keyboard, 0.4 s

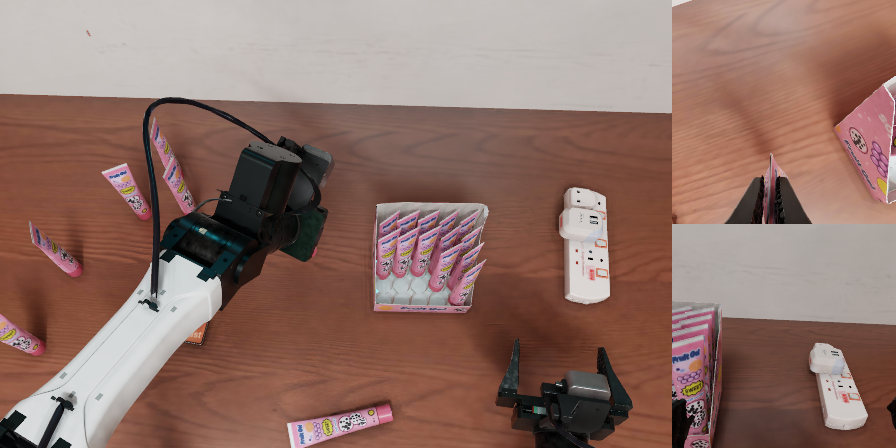R 270 682 157, 16 6 99, 98 -15 -15, 96. L -47 670 353, 31 75 58, 89 0 -47, 5. Camera 878, 0 90 44, 100 0 0

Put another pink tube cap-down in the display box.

L> d29 r2 s36 e6 x5
